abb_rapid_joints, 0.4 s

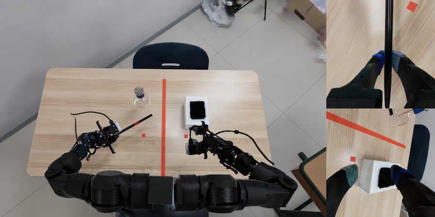R joints 8 74 -48 118 -11 18 -7, 246 -121 193, 50 53 -69, 74 15 65, 49. L joints -21 -59 59 72 -28 -29 0, 272 224 79, 39 -46 -80, -84 -53 -11, 11. Camera -30 11 1179, 37 -1 -93, 2 -100 1
T_ROB_R: MoveAbsJ [8.4,73.6,-47.5,117.8,-10.6,17.7,-7.1], vmax, fine, tool0;
T_ROB_R: g_MoveTo 49.3;
T_ROB_L: MoveAbsJ [-21.0,-59.1,58.6,72.1,-27.5,-28.8,-0.4], vmax, fine, tool0;
T_ROB_L: g_MoveTo 11.1;

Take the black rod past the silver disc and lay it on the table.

T_ROB_R: g_MoveTo 50.2;
T_ROB_L: MoveAbsJ [-19.7,-55.7,60.5,60.0,-27.0,-31.9,-8.2], vmax, fine, tool0;
T_ROB_L: g_MoveTo 0.0;
